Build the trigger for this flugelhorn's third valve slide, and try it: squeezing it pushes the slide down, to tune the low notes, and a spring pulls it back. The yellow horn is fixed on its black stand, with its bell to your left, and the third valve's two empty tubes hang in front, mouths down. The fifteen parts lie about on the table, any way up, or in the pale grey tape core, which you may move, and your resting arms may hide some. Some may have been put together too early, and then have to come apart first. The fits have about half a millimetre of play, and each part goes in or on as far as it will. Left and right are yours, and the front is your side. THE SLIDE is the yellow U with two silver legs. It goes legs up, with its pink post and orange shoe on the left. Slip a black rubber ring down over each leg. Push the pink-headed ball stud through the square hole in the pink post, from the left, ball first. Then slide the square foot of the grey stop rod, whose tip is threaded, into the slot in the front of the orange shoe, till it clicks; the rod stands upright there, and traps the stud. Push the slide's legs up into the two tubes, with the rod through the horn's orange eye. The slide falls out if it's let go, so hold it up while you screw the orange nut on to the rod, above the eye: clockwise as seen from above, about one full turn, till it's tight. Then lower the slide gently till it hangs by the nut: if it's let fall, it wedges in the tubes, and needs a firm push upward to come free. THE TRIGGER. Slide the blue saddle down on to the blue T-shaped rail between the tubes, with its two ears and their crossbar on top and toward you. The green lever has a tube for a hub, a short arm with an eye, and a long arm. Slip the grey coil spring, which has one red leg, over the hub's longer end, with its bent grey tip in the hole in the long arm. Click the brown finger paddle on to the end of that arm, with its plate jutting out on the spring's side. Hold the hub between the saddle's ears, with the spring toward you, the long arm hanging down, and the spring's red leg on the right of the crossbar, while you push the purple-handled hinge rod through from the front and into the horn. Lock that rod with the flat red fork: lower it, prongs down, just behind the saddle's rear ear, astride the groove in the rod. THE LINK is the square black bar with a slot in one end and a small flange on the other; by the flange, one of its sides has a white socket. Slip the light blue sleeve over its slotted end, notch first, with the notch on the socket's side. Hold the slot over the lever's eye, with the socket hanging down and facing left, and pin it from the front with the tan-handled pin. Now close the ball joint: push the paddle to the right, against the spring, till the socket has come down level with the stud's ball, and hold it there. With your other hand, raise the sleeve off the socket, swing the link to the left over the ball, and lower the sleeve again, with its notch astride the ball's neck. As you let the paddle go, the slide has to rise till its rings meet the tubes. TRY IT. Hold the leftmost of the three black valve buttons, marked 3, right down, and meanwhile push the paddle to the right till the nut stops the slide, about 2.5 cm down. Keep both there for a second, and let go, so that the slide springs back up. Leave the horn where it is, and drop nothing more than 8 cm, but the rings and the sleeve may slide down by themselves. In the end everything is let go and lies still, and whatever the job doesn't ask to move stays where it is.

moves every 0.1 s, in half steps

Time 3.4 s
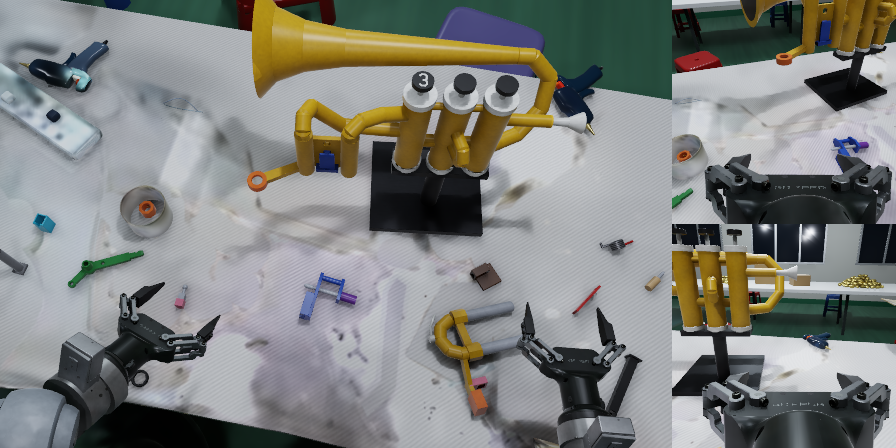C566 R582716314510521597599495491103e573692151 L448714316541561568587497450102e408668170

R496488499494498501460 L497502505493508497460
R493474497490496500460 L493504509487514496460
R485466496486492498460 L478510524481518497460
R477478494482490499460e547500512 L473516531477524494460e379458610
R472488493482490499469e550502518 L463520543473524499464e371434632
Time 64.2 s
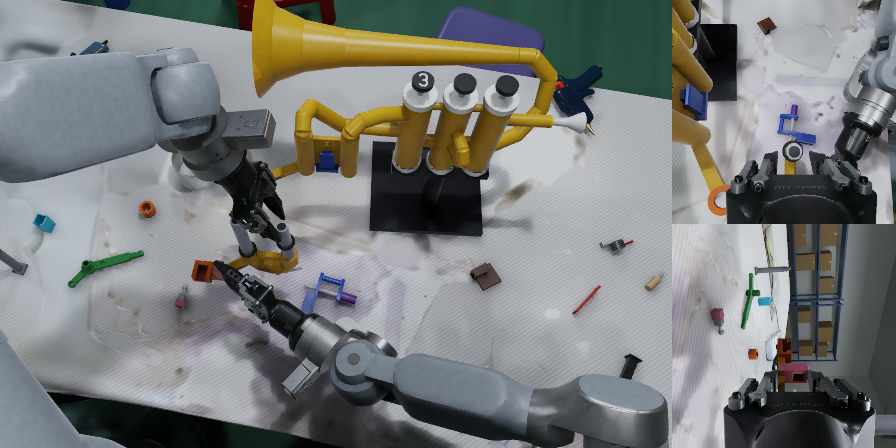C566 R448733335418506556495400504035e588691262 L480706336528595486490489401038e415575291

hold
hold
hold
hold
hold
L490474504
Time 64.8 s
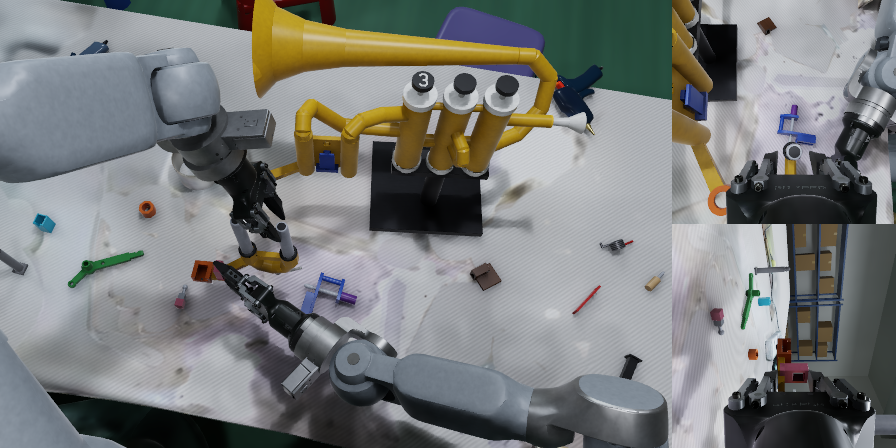C566 R448733335418506556495400504035e588691262 L480706336528595486490489401038e415575291

L481446507
L469424509506488497492
L460418505507476493492
L457446487508470490494e412502412
L454478480510466490500e405520411
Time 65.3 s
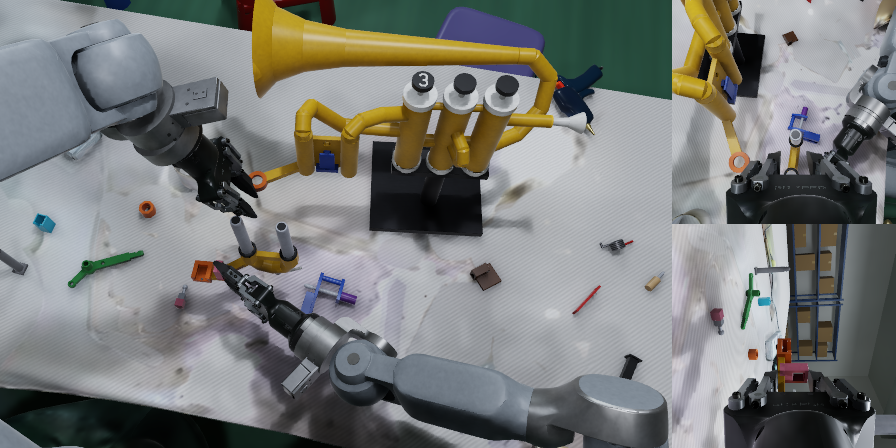C566 R448733335418506556495400504035e588691262 L471690338534594498507495400031e401572273

L456508467508466488500
L460520466508466488500
L459532462508466488500
L459538462508466488500
L461546460508466486500
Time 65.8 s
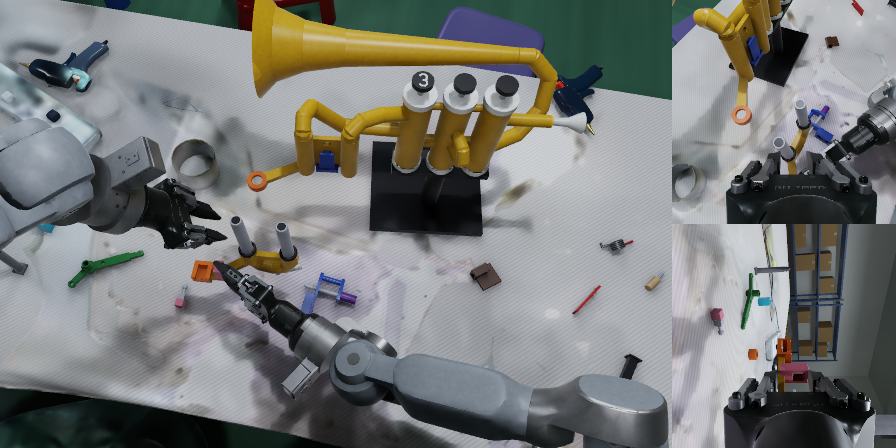C566 R448733335418506556495400504035e588691262 L460695333540590517535502406031e383580253

L461550462508468486500
L479532471503480493500
L477532474503480493500
L466540478509472492500
L471540471503478493500
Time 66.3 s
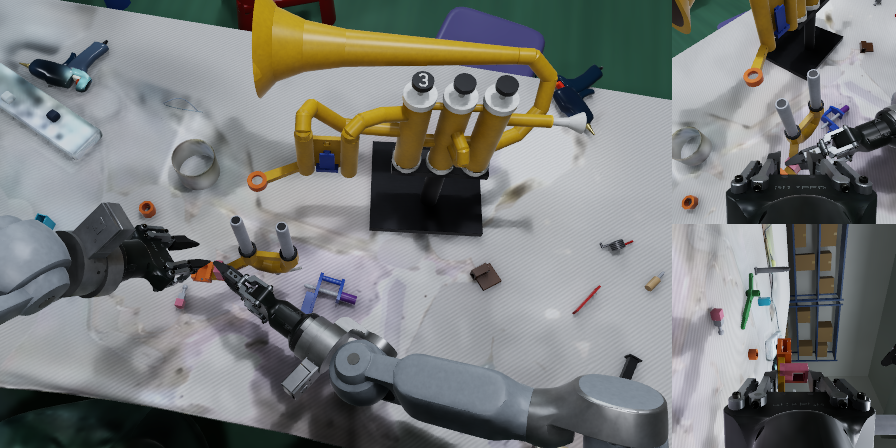C566 R448733335418506556495400504035e588691262 L452705328541584534557506418031e380580243

L477538472505480493500
L466546478509472492500
L473544470503480493500
L477542474503480493500
L468550477507474491500
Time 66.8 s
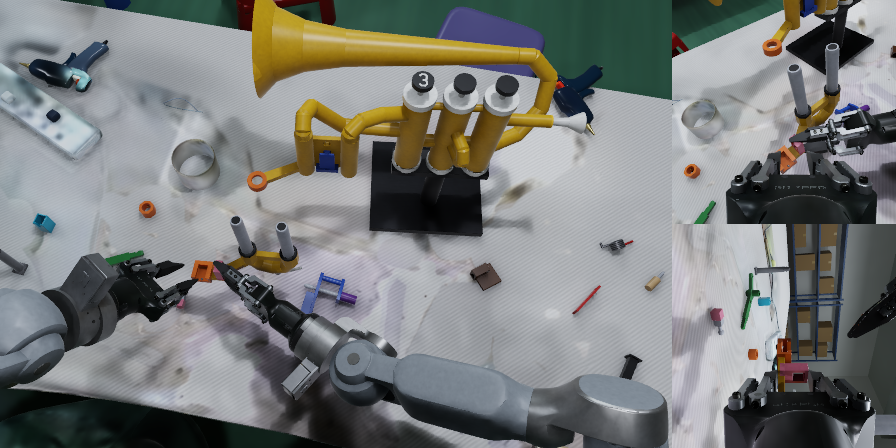C566 R448733335418506556495400504035e588691262 L445714324538579548572507431031e380582242

L474548470503478491500
L471550473503478493500
L470554477507474493500
L473554472503478493500
L471552475505478493500
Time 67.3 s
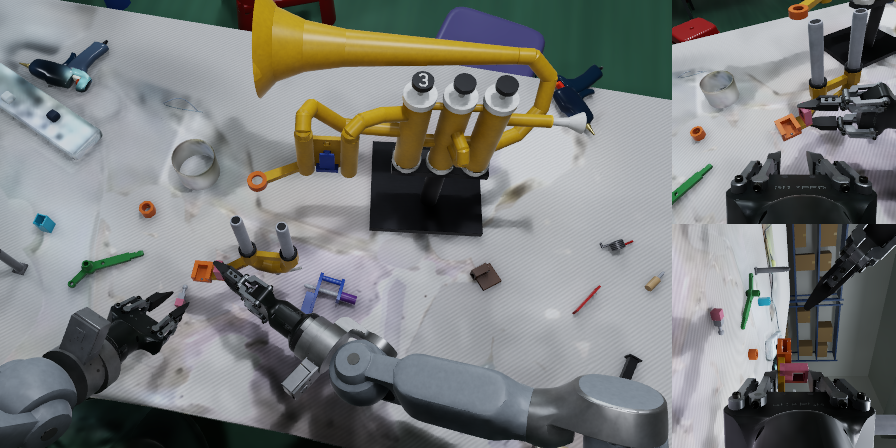C566 R448733335418506556495400504035e588691262 L439727319533574559585504448031e376591247

L466558478507474493500
L469558473503478493500
L470556479505478495500
L468558481507476495500
L474558476505478493500
